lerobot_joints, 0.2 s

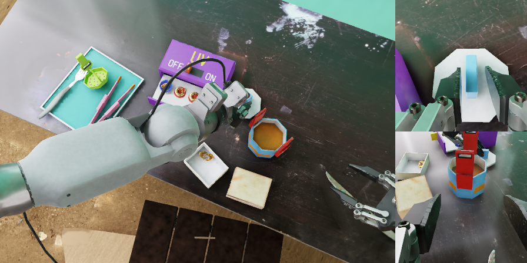R joints -5 22 -40 83 60 -6 -49, 564 -204 149, 39 79 -47, 89 -45 0, 60. L joints -18 -63 75 -72 -97 20 -13, 716 16 33, 60 -37 -71, -53 -85 0, 22. Camera 368 34 863, 28 8 -96, 28 -96 0
{"right_j1.pos": -4.5, "right_j2.pos": 22.0, "right_j3.pos": -39.6, "right_j4.pos": 83.0, "right_j5.pos": 59.6, "right_j6.pos": -5.6, "right_j7.pos": -49.0, "right_grip.pos": 60, "left_j1.pos": -18.3, "left_j2.pos": -62.7, "left_j3.pos": 75.2, "left_j4.pos": -71.7, "left_j5.pos": -97.0, "left_j6.pos": 19.9, "left_j7.pos": -13.1, "left_grip.pos": 22}

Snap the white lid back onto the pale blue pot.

{"right_j1.pos": -4.5, "right_j2.pos": 22.0, "right_j3.pos": -39.6, "right_j4.pos": 83.0, "right_j5.pos": 59.6, "right_j6.pos": -5.6, "right_j7.pos": -49.0, "right_grip.pos": 60, "left_j1.pos": -17.8, "left_j2.pos": -63.0, "left_j3.pos": 75.4, "left_j4.pos": -71.1, "left_j5.pos": -96.6, "left_j6.pos": 19.5, "left_j7.pos": -12.9, "left_grip.pos": 18}
